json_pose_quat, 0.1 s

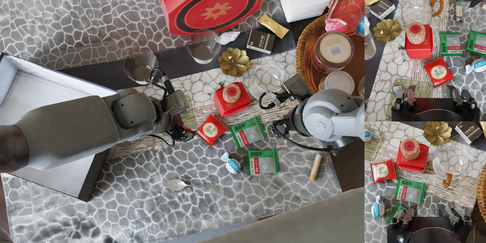R 314 -298 109, 21 6 -98, 30 -96 0, 36. L 391 -98 73, 3 -45 -89, -100 -7 0, 56. Camera 124 11 1200, 24 -8 -97, -31 -95 0
{"right": {"position": [0.314, -0.298, 0.109], "rotation": [0.016, -0.983, -0.149, -0.109], "gripper": 0.036}, "left": {"position": [0.391, -0.098, 0.073], "rotation": [0.160, 0.711, -0.663, 0.169], "gripper": 0.056}}

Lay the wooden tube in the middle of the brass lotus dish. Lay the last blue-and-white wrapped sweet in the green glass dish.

{"right": {"position": [0.289, -0.310, 0.101], "rotation": [0.008, -0.992, -0.071, -0.106], "gripper": 0.035}, "left": {"position": [0.373, -0.106, 0.070], "rotation": [0.162, 0.659, -0.720, 0.148]}}
